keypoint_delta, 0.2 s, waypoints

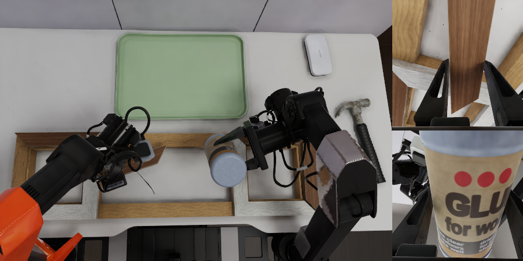R 103 697 93, -91 23 -33, 40 43 -81, 69. L -149 784 75, 6 100 2, 35 0 -94, 37. Camera 873, 5 98 22, 100 -6 0

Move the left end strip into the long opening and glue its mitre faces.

R500500500509509483491491517 L530503505488501517512501478
